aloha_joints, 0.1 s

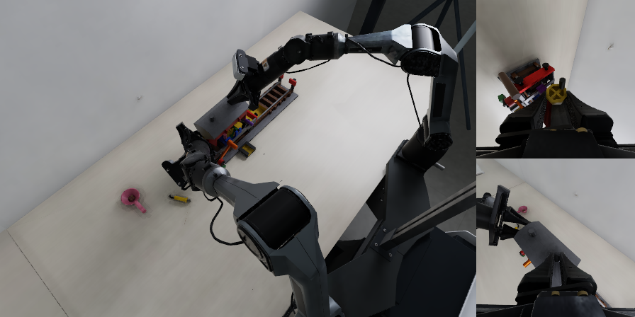R joints 26 119 -97 26 33 -35, 487 -11 187, 51 50 -70, 70 -72 -1, 12. L joints -8 117 -70 -83 24 -15, 490 133 122, 60 -50 -63, 72 -1 69, 35. Camera 103 413 797, 34 -40 -85, -76 -65 0
[-0.144, 2.035, -1.230, -1.456, 0.420, -0.256, 0.36, 0.461, 2.084, -1.690, 0.446, 0.569, -0.609, 0.12]

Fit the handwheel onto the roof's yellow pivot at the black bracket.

[-0.154, 2.035, -1.231, -1.465, 0.401, -0.255, 0.00, 0.461, 2.084, -1.692, 0.434, 0.568, -0.594, 0.00]
